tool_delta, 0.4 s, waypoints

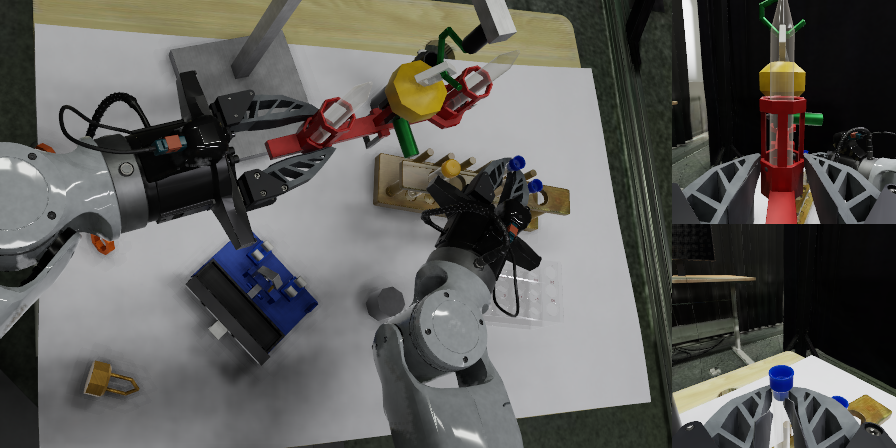R 515 771 304, 54 17 82, 84 0 -55, 12. L 224 624 256, 93 0 37, 37 0 -93, 29. Camera 924, 35 90 26, 93 -37 0

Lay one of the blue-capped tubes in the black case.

R533500493500500500488 L500500500500500500472
